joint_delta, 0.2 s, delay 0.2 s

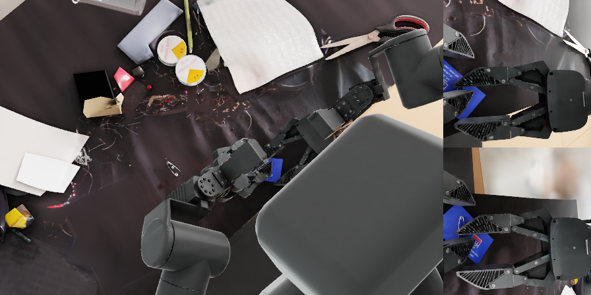R joints -21 -66 81 -108 -21 -11 22, 187 -69 15, -2 84 -55, 100 0 -3, 46. L joints 2 29 -49 -121 -25 38 -51, 221 -68 16, 1 -68 -73, -100 3 -4, 47. Camera 138 91 1028, 14 -11 -98, -60 -80 0

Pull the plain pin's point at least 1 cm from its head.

R500499501501500507501499 L566495528471496538572499
